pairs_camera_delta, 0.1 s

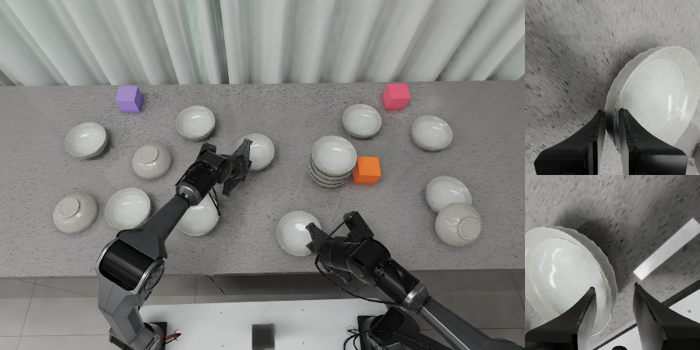R 134 187 804, -25 15 96, 60 80 4, 31. L -48 -22 911, 26 -4 97, 41 -90 -15, 11. Camera 850, 0 -44 -90

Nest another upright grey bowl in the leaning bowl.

R: position x=-1 y=-2 z=-3 rotation rx=+0.4 ry=-0.6 rz=+0.3 grip=+1 | L: position x=+0 y=+0 z=+0 rotation rx=-0.1 ry=+0.0 rz=+0.0 grip=-11
